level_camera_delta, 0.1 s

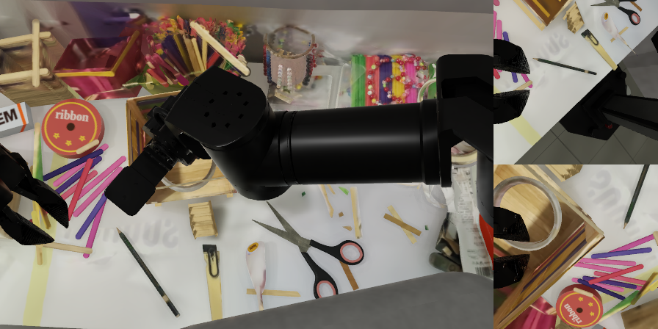R -128 813 272, -27 94 22, -74 -35 57, 17. L -273 765 124, 37 87 -34, -69 0 -73, 22. Camera 897, 0 96 28, 100 0 0

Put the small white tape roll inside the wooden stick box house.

R500501499500500500501 L500500500500500500501
